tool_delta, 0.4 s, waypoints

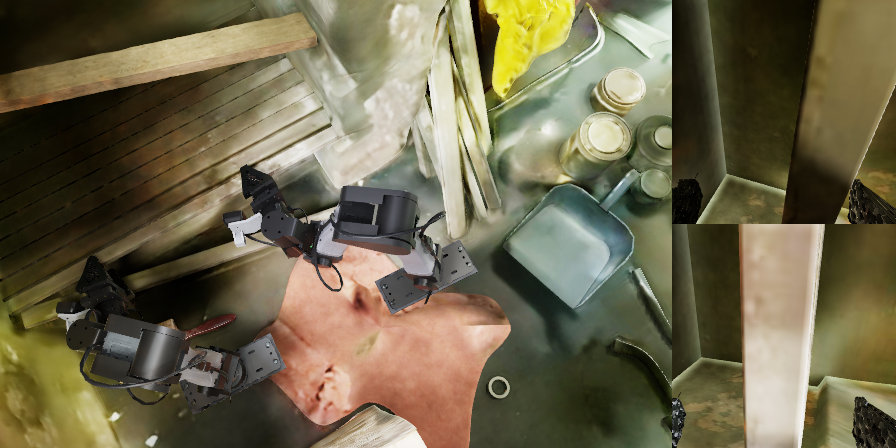R -180 1220 438, -55 20 81, -12 -98 16, 85. L -480 1231 250, -35 23 91, -19 -97 18, 71. Camera 1498, 0 96 27, 100 0 0

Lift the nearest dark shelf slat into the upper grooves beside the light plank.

R503505501499501501499 L497516504494494507501
